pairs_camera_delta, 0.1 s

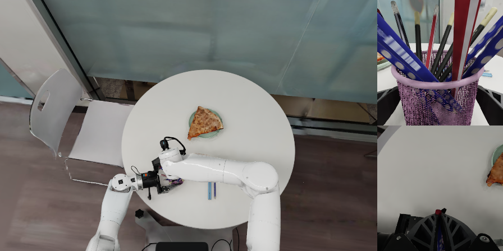R -99 132 1222, -16 -1 99, 94 -31 15, 6. L -65 237 1278, 96 -14 23, 23 86 -45, 86. Camera 1296, -2 -46 -89

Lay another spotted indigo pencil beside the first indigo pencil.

R: position x=-9 y=-44 z=-27 rotation rx=+0.6 ry=-0.2 rz=+0.3 grip=-6 | L: grip=-41
